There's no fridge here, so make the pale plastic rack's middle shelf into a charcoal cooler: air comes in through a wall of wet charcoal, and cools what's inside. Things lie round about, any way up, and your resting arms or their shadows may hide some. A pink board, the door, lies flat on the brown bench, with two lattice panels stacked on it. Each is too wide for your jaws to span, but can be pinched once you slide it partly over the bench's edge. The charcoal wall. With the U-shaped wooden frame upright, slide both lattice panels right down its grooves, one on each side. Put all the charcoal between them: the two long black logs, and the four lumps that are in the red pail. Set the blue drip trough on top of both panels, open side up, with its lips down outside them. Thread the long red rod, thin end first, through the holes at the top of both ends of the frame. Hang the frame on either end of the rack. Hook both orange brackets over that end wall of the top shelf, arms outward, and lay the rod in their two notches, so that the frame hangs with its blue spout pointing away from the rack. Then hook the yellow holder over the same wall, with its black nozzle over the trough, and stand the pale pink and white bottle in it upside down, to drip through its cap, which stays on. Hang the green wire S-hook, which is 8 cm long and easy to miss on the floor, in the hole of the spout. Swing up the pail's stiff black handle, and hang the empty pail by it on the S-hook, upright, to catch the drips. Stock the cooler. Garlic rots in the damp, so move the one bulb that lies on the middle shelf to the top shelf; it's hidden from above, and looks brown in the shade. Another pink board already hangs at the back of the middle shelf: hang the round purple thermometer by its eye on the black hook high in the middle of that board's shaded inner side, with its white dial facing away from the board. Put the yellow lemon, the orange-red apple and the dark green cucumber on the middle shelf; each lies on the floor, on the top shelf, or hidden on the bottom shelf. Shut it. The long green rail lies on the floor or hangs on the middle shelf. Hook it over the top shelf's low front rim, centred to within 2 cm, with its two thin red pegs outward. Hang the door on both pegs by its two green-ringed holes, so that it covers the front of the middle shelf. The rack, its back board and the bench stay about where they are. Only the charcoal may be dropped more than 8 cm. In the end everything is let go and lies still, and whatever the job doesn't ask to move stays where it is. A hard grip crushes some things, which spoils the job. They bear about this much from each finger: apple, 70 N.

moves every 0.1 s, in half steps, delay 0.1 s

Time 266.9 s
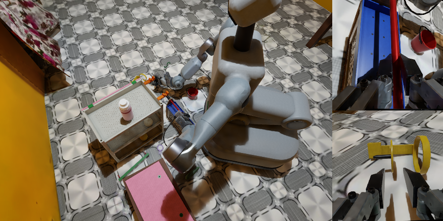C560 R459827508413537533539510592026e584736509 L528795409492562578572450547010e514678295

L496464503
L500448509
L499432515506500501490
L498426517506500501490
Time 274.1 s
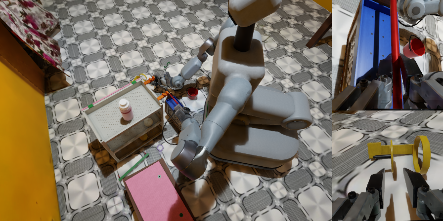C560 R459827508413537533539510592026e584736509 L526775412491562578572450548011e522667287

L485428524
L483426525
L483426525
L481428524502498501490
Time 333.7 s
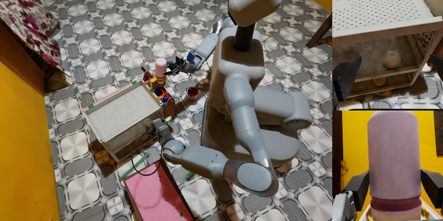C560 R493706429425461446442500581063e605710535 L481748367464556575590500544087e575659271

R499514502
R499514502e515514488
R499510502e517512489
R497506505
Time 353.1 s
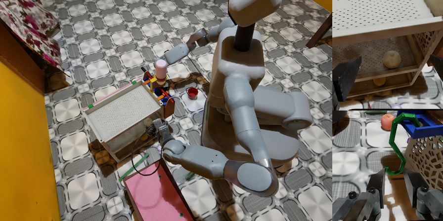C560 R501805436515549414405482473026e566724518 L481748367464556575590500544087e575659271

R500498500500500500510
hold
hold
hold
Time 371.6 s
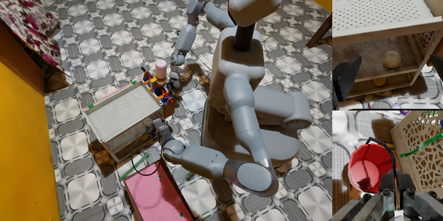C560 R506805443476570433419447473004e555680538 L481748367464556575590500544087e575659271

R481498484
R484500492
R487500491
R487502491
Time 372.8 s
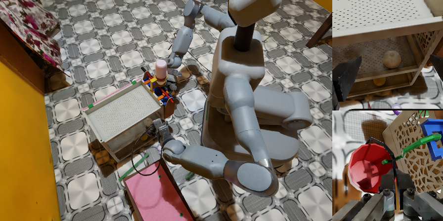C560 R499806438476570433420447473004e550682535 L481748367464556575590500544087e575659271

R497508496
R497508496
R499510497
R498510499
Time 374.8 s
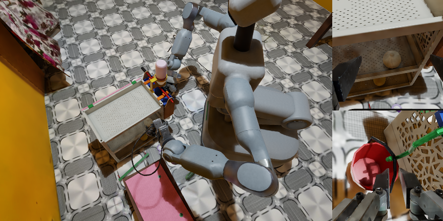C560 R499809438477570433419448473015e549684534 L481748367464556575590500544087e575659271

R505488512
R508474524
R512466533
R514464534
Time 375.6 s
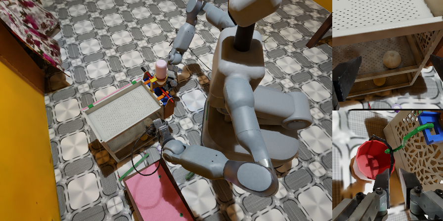C560 R501802445476570433419448474015e554678538 L481748367464556575590500544087e575659271

R504500500
R504500500
R504500500
hold
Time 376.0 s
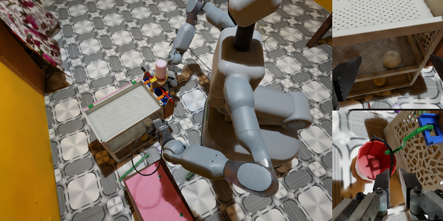C560 R501802444476570433419448473015e554678538 L481748367464556575590500544087e575659271

hold
hold
hold
hold
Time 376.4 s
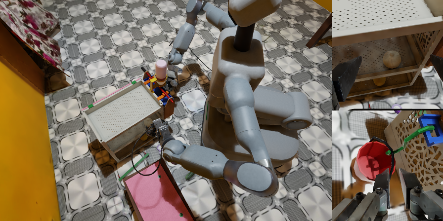C560 R501802444477570433419448473015e554678538 L481748367464556575590500544087e575659271

hold
hold
hold
hold
hold
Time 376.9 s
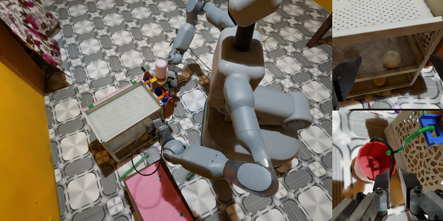C560 R501802444477570433419448473015e554678538 L481748367464556575590500544087e575659271

hold
hold
hold
hold
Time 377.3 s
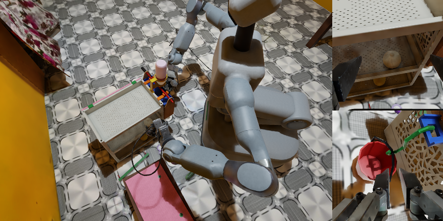C560 R501802444477570433419448473015e554678538 L481748367464556575590500544087e575659271

hold
hold
hold
hold
hold
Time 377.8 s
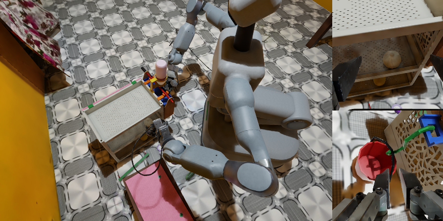C560 R501802444477570433419448473015e554678538 L481748367464556575590500544087e575659271

hold
hold
hold
hold
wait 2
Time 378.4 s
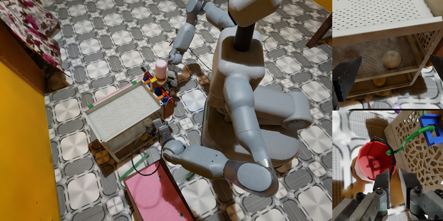C560 R501802444477570433419448473015e554678538 L481748367464556575590500544087e575659271

hold
hold
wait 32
L496516500e485500499
L483552503497502501500e445502501
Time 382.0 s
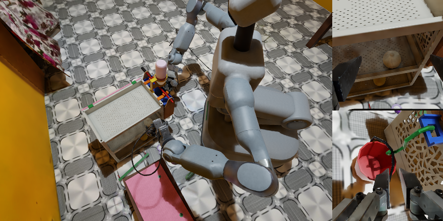C560 R501802444477570433419448473015e554678538 L481749368464556575590500543087e571660271

L476598508493502501500e405514505
L477630519e385536513
L493642532502500496500e388558521
L507628535e414566523
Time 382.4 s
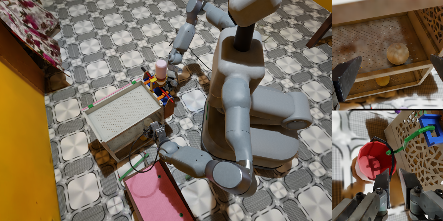C560 R501802444477570433419448473015e554678538 L476770373464556575590502543087e555665273

L512590520502498496500e451548517
L506538505e483522507
L499512497
L496500498
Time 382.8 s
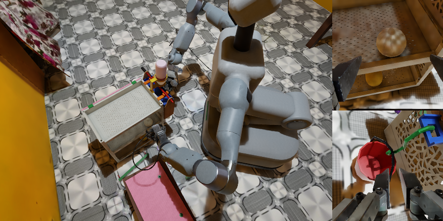C560 R501802444477570433419448473015e554678538 L478782376464556575590500543087e546672275

hold
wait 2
L494508508
L490514515
L489518521
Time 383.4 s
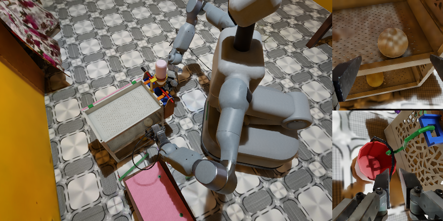C560 R501802444477570433419448473015e554678538 L477783378464555575590500543087e545674276

L488518519
L491514513
L491514513
L489516517
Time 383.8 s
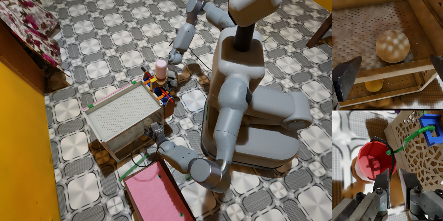C560 R501802444477570433419448473015e554678538 L475786381464556575590500543087e541677278

L489518521
L487518520
L492512512
L492512512
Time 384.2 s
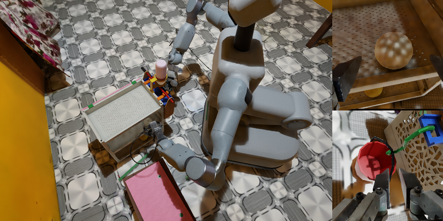C560 R501802444477570433419448473015e554678538 L473789385464555575590500543087e538681280

L490516515
L488518523
L490514515
L490514515
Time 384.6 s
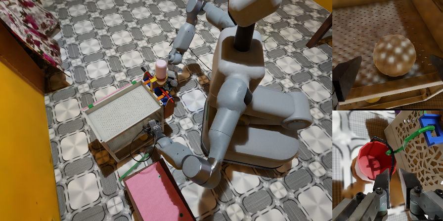C560 R501802444477570433419448473015e554678538 L471792389464555575590500543087e535684282

L489516517
L494510512
L496504503
L499502497
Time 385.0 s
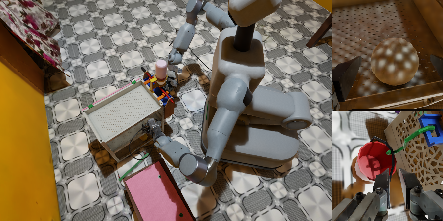C560 R501802444477570433419448473015e554678538 L470793391464555575590500543087e533686284

L499502497498500499460
L498502499498500499460
L499498502500500500460
L497498501502500501460
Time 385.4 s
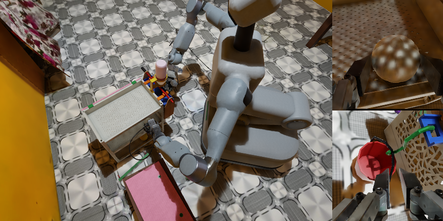C560 R501802444477570433419448473015e554678538 L470794391464556574590500543059e533686284

L497498501502500501460
L500500500500500500460
L502484501
L500466500
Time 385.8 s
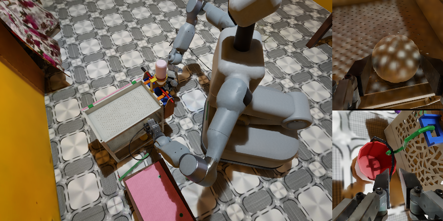C560 R501802444477570433419448473015e554678538 L470793391464556575590500543059e534684283

L507456481
L517458462
L520478461
L515492474
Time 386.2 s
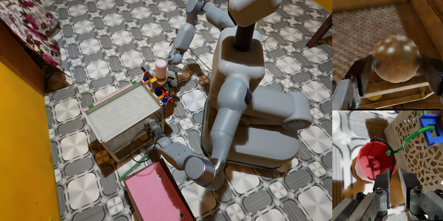C560 R501802444477570433419448473015e554678538 L472786384464556574590500544059e538679280

L515498479
L516502472
L517502475
L515502479
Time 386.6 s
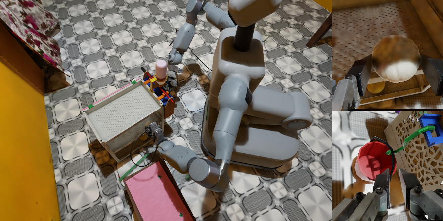C560 R501802444477570433419448473015e554678538 L474786379464556575590500543059e542677278

L513502484
L513502484
L513502484
L511502483
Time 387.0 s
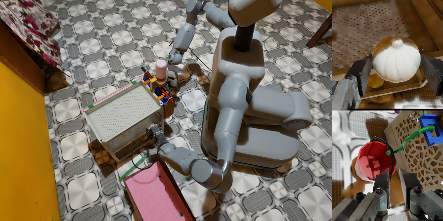C560 R501802444477570433419448473015e554678538 L476786377464556575590500543059e543675277

L509502487
L509502487
L508502488
L508502488
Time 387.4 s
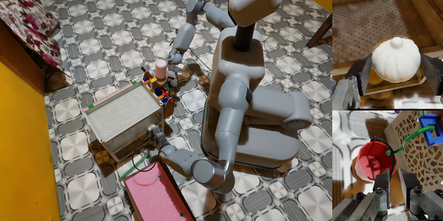C560 R501802444477570433419448473015e554678538 L477786375464556575590500543059e545674276

L508502488
L508502488
L507504490
L507504490
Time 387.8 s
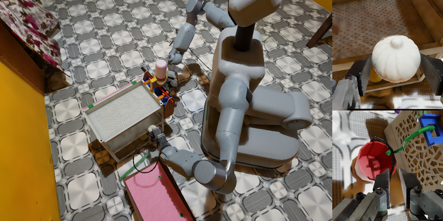C560 R501802444477570433419448473015e554678538 L478786373464555575590500543059e546673276

L508502488
L507502486
L506502488
L508504488
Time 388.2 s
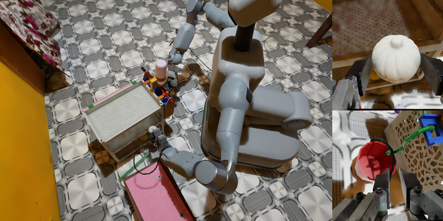C560 R501802444477570433419448473015e554678538 L479786371464555575590500543059e547673275

L506504488
L505504491
L503502495
L504502497
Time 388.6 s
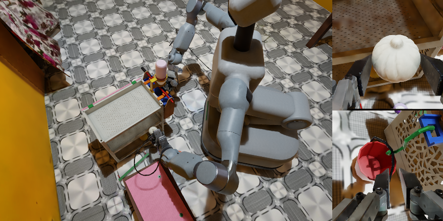C560 R501802444477570433419448473015e554678538 L479786370464556575590500543059e547672275

L504502497
L504502497
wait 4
L500470500
L500442500
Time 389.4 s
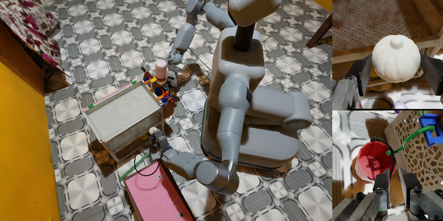C560 R501802444477570433419448473015e554678538 L481784369465557574590500543059e550669274

L493408505
L495394511
L493386510
L495386511
